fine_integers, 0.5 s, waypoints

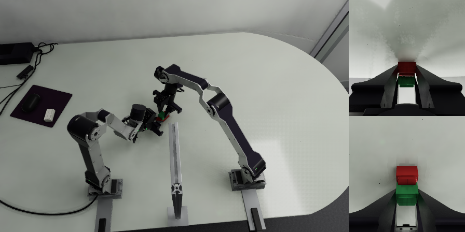R 327 44 38, -30 30 -91, -72 -70 1, 31. L 307 66 16, 51 -54 -66, 72 69 0, 31. Camera -199 5 913, 51 -2 -86, -6 -100 -2
32744,4365,3782,-26894,11385,6030,3066,30699,6587,1597,9172,21454,-4161,3119

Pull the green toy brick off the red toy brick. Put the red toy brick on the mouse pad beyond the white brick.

34577,2634,5668,-26884,11207,5940,0,30818,6680,1619,9079,21503,-4033,4662
